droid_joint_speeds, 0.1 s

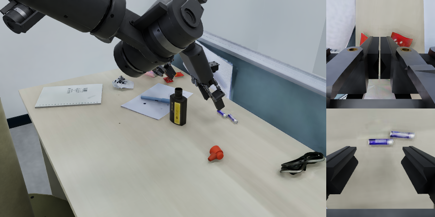R joints -34 89 42 -59 20 82 46, 620 -172 58, 45 -5 -89, -11 -99 0, 55. L joints -126 -112 152 -47 18 73 11, 646 110 34, 63 13 -76, -75 -15 -65, 1. Camera 64 -815 511, 44 75 -50, 86 -51 0

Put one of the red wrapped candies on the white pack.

[0.00, 0.00, 0.00, 0.00, 0.00, 0.00, 0.00, 0.27, 0.02, 0.02, -0.04, -0.23, -0.02, 0.16, -0.10, 0.79]
